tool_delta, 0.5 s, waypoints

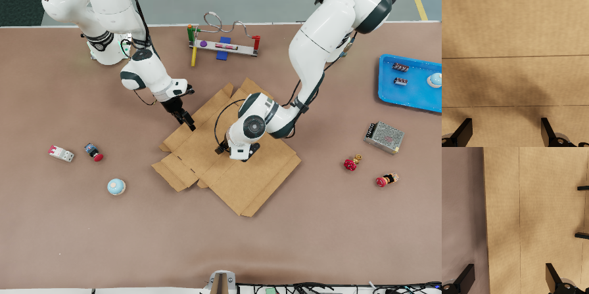R -150 1017 474, 36 87 -35, 63 -50 -60, 88. L 11 1039 409, -23 95 22, -70 0 -72, 85. Camera 1044, -1 94 35, 100 1 0

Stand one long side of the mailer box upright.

R501505504499500500499 L500499512501499500499
